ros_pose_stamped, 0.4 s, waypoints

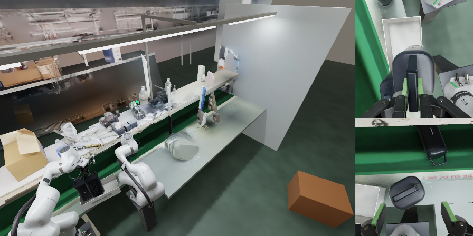R 238 -369 397, 49 -1 -87, -2 -100 0, 91. L 185 -10 422, -1 -18 -98, -97 24 -3, 17. Camera -933 38 1635, 58 -55 -60, -69 -72 0
right_pose: {position: {x: 0.2385, y: -0.3690, z: 0.3973}, orientation: {x: 0.967, y: -0.007, z: 0.254, w: 0.002}}
right_gripper: {position: 0.0908}
left_pose: {position: {x: 0.1846, y: -0.0096, z: 0.4216}, orientation: {x: 0.614, y: -0.784, z: 0.066, w: 0.059}}
left_gripper: {position: 0.0172}

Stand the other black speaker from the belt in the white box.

left_pose: {position: {x: 0.2007, y: -0.0204, z: 0.4246}, orientation: {x: 0.625, y: -0.774, z: 0.081, w: 0.068}}
left_gripper: {position: 0.0002}
